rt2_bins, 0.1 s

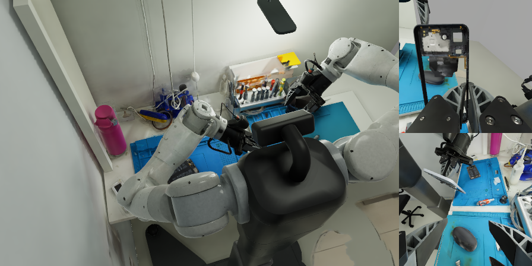R 341 -262 215, -21 69 -70, 97 6 -23, 73. L 238 -93 186, -46 -78 -42, -89 38 27, 4. Camera -252 271 1168, 52 -15 -84, -28 -96 0

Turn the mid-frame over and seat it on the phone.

0 128 128 128 128 128 128 18 135 134 138 119 152 141 255
